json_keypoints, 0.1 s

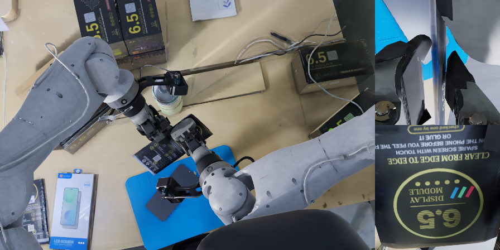R 381 35 181, 71 27 -65, 52 43 74, 82. L 383 95 192, -51 -42 -75, -75 -20 63, 8. Camera 204 64 1148, 21 -3 -98, -14 -99 0
{"right": {"points": [296.0, 2.9, 259.5, 355.1, 12.8, 143.8, 407.8, 56.6, 219.2]}, "left": {"points": [444.5, 145.6, 281.6, 372.6, 92.2, 200.6, 393.9, 97.8, 182.8]}}

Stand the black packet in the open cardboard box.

{"right": {"points": [296.4, 3.2, 259.5, 358.0, 15.2, 147.3, 405.9, 54.8, 215.9]}, "left": {"points": [444.8, 144.8, 280.4, 374.7, 92.0, 197.8, 389.7, 95.7, 185.1]}}
